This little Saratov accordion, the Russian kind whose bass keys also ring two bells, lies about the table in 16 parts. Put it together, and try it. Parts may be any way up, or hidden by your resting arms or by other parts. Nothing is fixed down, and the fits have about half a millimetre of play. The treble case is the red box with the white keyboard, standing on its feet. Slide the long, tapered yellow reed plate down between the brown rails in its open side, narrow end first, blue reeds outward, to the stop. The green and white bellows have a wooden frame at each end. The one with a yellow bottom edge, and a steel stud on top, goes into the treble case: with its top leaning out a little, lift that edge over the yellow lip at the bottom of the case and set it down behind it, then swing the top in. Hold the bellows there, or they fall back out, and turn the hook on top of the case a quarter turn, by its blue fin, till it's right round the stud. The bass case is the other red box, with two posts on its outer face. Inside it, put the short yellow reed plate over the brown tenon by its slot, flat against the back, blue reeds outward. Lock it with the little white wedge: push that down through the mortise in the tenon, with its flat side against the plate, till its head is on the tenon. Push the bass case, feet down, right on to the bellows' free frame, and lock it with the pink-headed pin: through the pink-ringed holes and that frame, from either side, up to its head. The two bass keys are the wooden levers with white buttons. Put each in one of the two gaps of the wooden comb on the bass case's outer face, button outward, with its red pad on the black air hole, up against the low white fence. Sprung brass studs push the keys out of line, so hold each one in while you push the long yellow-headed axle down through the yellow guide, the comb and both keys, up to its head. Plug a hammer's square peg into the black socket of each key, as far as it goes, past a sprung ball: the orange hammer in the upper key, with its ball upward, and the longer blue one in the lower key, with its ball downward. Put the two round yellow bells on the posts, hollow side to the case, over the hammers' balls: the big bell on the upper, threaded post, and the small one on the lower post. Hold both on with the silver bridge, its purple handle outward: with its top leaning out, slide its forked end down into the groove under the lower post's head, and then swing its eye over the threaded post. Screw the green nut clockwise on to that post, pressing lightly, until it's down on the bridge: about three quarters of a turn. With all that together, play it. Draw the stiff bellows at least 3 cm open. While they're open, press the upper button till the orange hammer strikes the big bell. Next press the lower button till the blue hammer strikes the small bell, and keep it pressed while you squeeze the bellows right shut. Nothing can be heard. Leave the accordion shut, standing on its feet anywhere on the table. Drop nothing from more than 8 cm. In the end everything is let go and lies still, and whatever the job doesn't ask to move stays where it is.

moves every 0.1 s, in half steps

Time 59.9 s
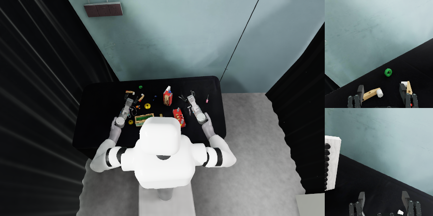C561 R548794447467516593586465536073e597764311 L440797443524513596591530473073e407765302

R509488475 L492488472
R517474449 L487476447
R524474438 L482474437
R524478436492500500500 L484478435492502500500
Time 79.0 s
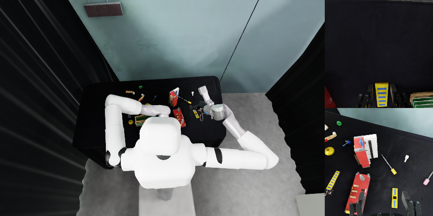C561 R558765404469572562589500546072e627719300 L500818388498599513401500486033e434708369

L500500500500502500491
hold
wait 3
L500502500
hold
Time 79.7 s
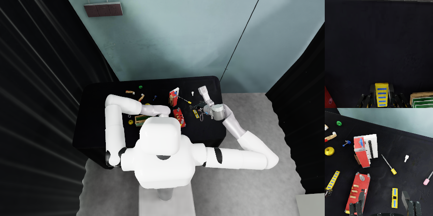C561 R558765404469572562589500546072e627719300 L499818388498599513401500487028e434708369

L500502500500500500473
L500502500500500500473
L500502500500500500476
L500502500500500500476
L500502500500500500476
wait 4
L500470498502492496490
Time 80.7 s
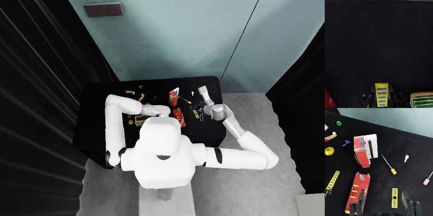C561 R558765404469572562589500546072e627719300 L499817388499599513401500486025e433707369

L500438498504486492490
L502428506507478486490
L503438510509470479490
L503444510507468478490
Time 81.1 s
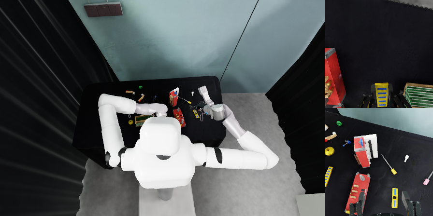C561 R558765404469572562589500546072e627719300 L500805389507598518406512469025e424703367

L503444512507470478490
L505444518507472476490
L505446518504472474490
L503446522504470472490
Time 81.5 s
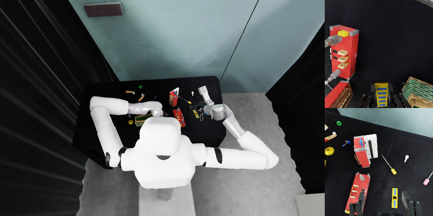C561 R558765404469572562589500546072e627719300 L501795392520595524418530451025e414703363

L503448522504472472490
L503452524502474472490
L506454526502474472490
L506454528500474470490
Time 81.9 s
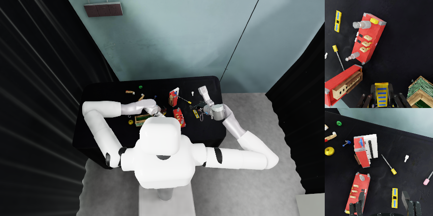C561 R558765404469572562589500546072e627719300 L502785397534589531436546438025e405706357

L506456526500476468490
L504458530500476468490
L504460528498476468490
L504462532498478468490
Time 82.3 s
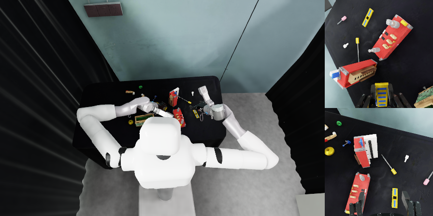C561 R558765404469572562589500546072e627719300 L504777403548579538460558429025e398711351

L504464532498480468490
L502466532496480466490
L502466534494480466490
L502468534494480466490
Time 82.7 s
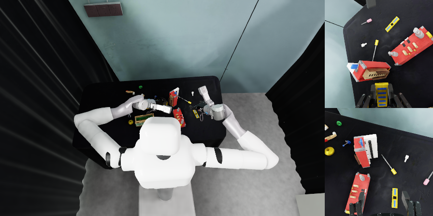C561 R558765404469572562589500546072e627719300 L505771408559569542482562424025e394716347

L502470534494482466490e488542475
L502474532492484466490e493542476
L502476534492484464490
L502478534492484466490
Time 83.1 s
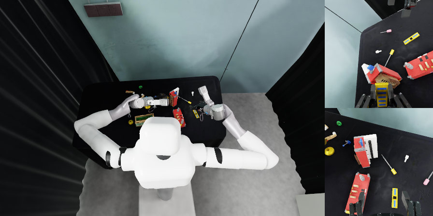C561 R558765404469572562589500546072e627719300 L507764416571553547509559420025e393725342

L502482532490486467490
L504482532488488465490
L502484532486488465490
L504486530486490467490
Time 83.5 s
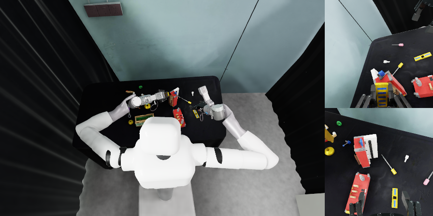C561 R558765404469572562589500546072e627719300 L508760422578538549530546416025e393730340

L506490528486490467490
L508494526486490467490
L507496522484492467490
L507500520482494467490
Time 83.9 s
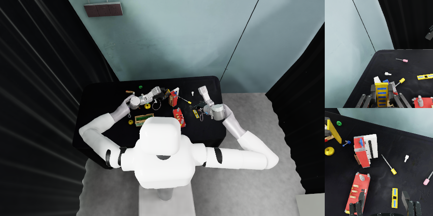C561 R558765404469572562589500546072e627719300 L510759426583524550544527414025e396736339

L505502520482494467490
L505508516480496467490
L507512514480498467490
L507518510487498479490
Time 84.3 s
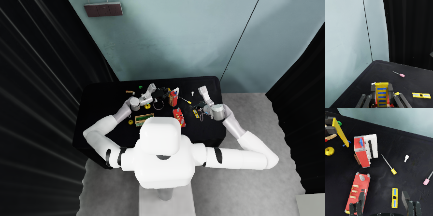C561 R558765404469572562589500546072e627719300 L512760429586512550550507413025e399742338

L504520506494498492490
L504514504
L504512504500500496490
L506514502
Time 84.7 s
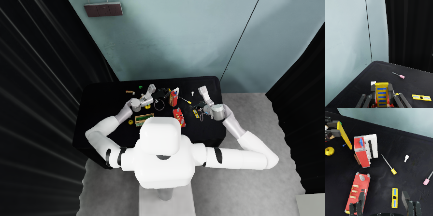C561 R558765404469572562589500546072e627719300 L513763430586510551551502414025e401745338

L506516502498500498490
L504512502496500498490
L502506500
Le504510496
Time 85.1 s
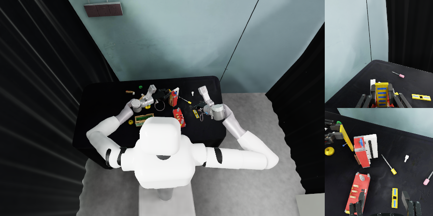C561 R558765404469572562589500546072e627719300 L513765430586510551551501414025e402745338

Le504508496
hold
hold
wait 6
L502500500502498498490
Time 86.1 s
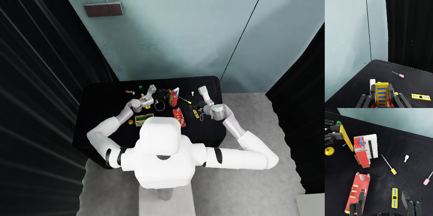C561 R558765404469572562589500546072e627719300 L513765430586509551551500414025e403747338

L504502500502496498490
L504504498500496500490
L502504498500496500490
L502504498500494500490
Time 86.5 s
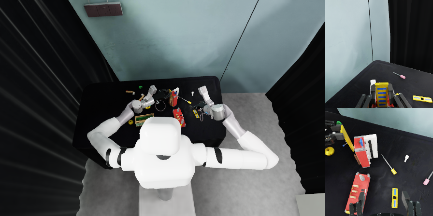C561 R558765404469572562589500546072e627719300 L514766430584509553553500415025e403747337

L502506500
L502504498500496500490
L502504500
L502506498500496500490
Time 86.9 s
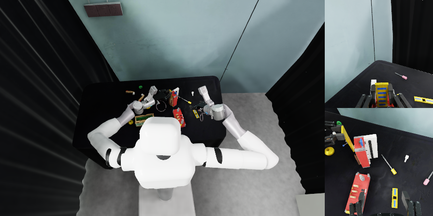C561 R558765404469572562589500546072e627719300 L514766431582509556556500417025e403748337

L502508500
L504510498
L504510500
L502512502
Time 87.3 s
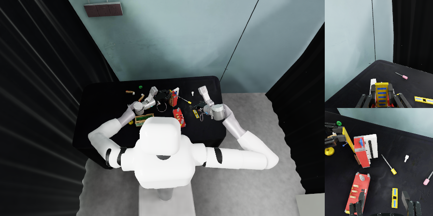C561 R558765404469572562589500546072e627719300 L515767430582509556557500418025e404749337

L502514502
L502514502
L502514500
L500514500500498502490
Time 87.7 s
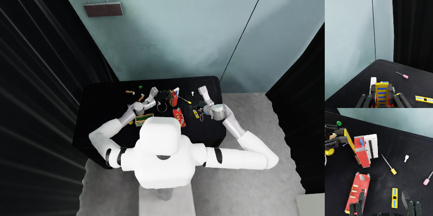C561 R558765404469572562589500546072e627719300 L515769431582509557557500418025e405749337

L500518500
L500518500498500502490
L500514500
L500512500
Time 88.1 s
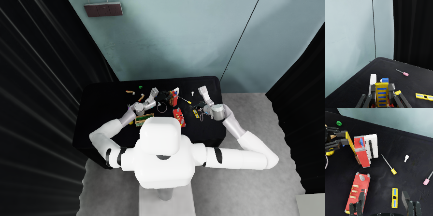C561 R558765404469572562589500546072e627719300 L515771431582510557557500418025e405750337

L500516500
L500516500
L500518500
L500518500498500502490
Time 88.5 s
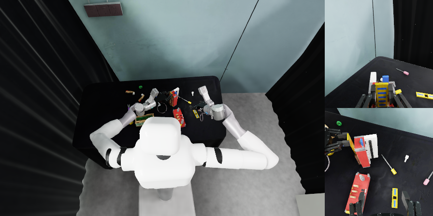C561 R558765404469572562589500546072e627719300 L515774431582510557557500418025e406750337

L500518500
L500518500
L500520500
L500518498
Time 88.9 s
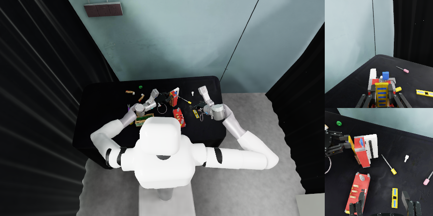C561 R558765404469572562589500546072e627719300 L515776431582511557557500418025e407751337

L500518498
L500518498
L500518498
L500518500
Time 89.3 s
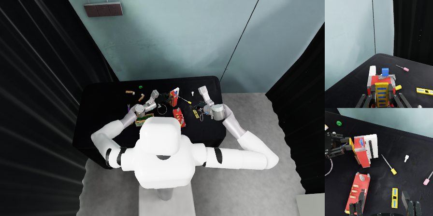C561 R558765404469572562589500546072e627719300 L515779431582511557557500418025e408752337

L500520500
L500518498
L500518498
L500520498
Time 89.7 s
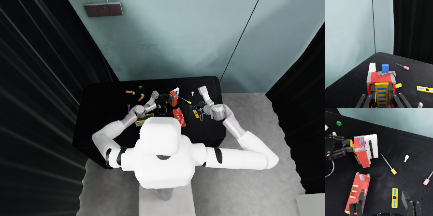C561 R558765404469572562589500546072e627719300 L515781431582511557557500418025e408752337

L498518500
L498518500
L498520498
L500520498
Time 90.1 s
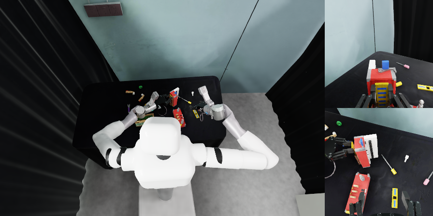C561 R558765404469572562589500546072e627719300 L515784431582511557557500418025e409753337

L500520498
L500520498
L498520498
L498516498
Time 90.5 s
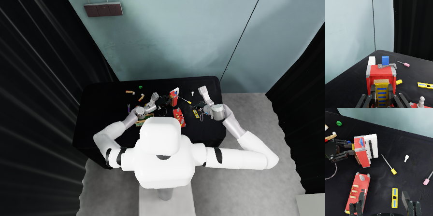C561 R558765404469572562589500546072e627719300 L515786431582511557557500418025e410754337

L500514498
L500514498
L500514498
L500512498
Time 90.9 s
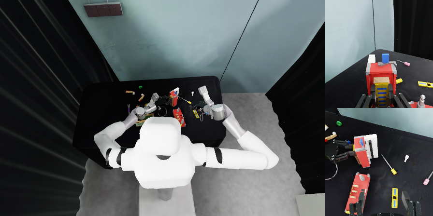C561 R558765404469572562589500546072e627719300 L516788431582511557557500418025e411754337

L500508498
L500506498
L500506498
L500506498
hold
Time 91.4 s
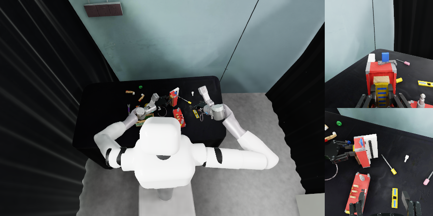C561 R558765404469572562589500546072e627719300 L515788431582511557557500418025e411755337

hold
hold
L500502500500500502514
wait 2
L498494502500500500492
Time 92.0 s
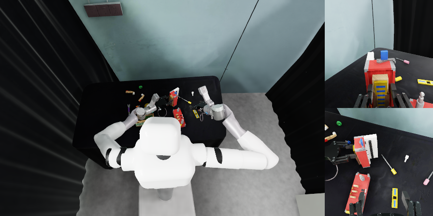C561 R558765404469572562589500546072e627719300 L516790431582512556557500418036e411755337

L498494502500500500490
L498494502500498500493
L498496502
hold
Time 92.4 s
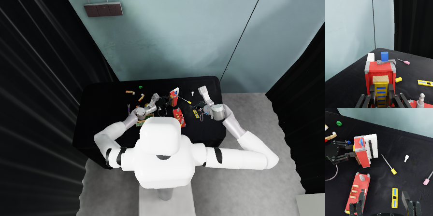C561 R558765404469572562589500546072e627719300 L516789431581512557557500418028e411754337

hold
hold
L477490483
L456478467
L448478461500500502500
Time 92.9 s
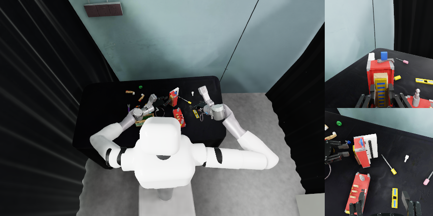C561 R558765404469572562589500546072e627719300 L510786427581512557557501418028e405752333

L464462464498500506540
L476446467498500508540
L484428469500502508533
L489454483500502506513
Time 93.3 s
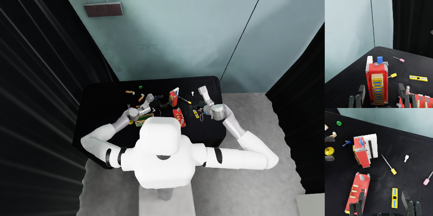C561 R558765404469572562589500546072e627719300 L505776420581518556557502418070e395746328

L487452481500500506500
L482446473497500510500
L482430469499502510500
L487452483500500506500
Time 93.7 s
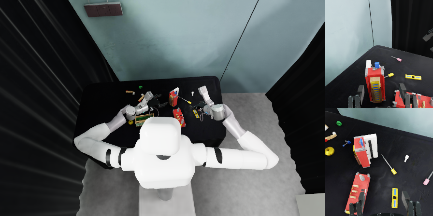C561 R558765404469572562589500546072e627719300 L502767416580524555556504417072e390740326

L487456481500500508500
L482448473497502510500
L478430469499502512500
L485454481500500508500
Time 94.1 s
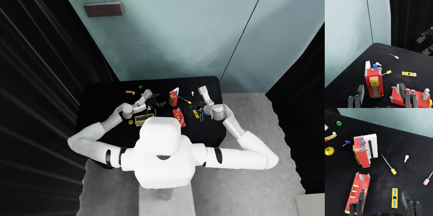C561 R558765404469572562589500546072e627719300 L499758410578531554555505417072e385733323

L487454479500500508500e487482487
L480450471497502514500
L478434467497502514500
L485454481501500510500
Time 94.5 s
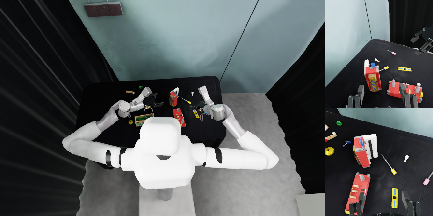C561 R558765404469572562589500546072e627719300 L495748405576539552554507416072e382728321

L483456481501502512500
L478452469493502516500
L474434467495502520500
L483454481501502514500
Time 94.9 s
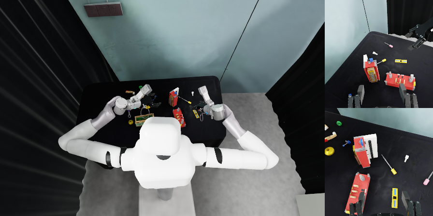C561 R558765404469572562589500546072e627719300 L490738398572550549551510415072e380721321

L481454481499502516500
L474456465489504525500
L480448473497504520500
L480456475495504522500
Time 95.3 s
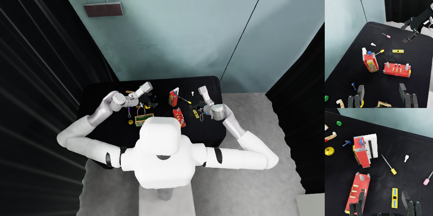C561 R558765404469572562589500546072e627719300 L485731392564564543547512413072e380714324

L472464468488506531500
L474466473488506533500e498358506
L467480480488504537500e505334488
L465500484486504539500e519340487
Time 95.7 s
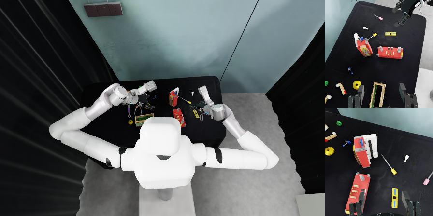C561 R558765404469572562589500546072e627719300 L481728385551580532540511409072e381695327

L465512486486506541500e533350490
L470534496486506541500e545380507
L478550503486506537500
L488566507486508531500
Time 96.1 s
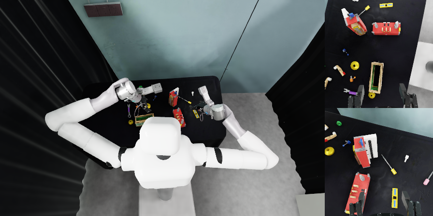C561 R558765404469572562589500546072e627719300 L477734383532592522533510406072e388674329

L495572510485508525500e551458543
L496574508485506521500e553460541
L495572514491504519500
L501572514493504516500
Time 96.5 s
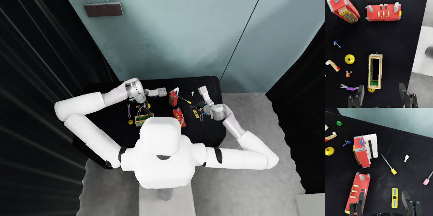C561 R558765404469572562589500546072e627719300 L476750386517598512527507404072e399668338

L503576514491504515500e555486547
L503550510493504510500e546474525
L497548512495502510500
L503560518496504508500
